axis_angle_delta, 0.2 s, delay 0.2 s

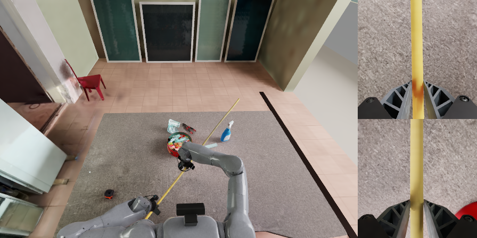R 462 -25 195, 2 -1 -100, 68 74 1, 15. L 231 186 119, 31 -30 -90, -68 -73 0, 14. Camera -112 58 1326, 69 -3 -72, -3 -100 1

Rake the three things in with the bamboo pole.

right position: 0.7 1.5 -0.2; rotation: -0.22 0.01 0.98 2.2; gripper: 0.0
left position: 0.0 0.8 -0.4; rotation: 0.16 0.03 0.99 2.0; gripper: 0.0
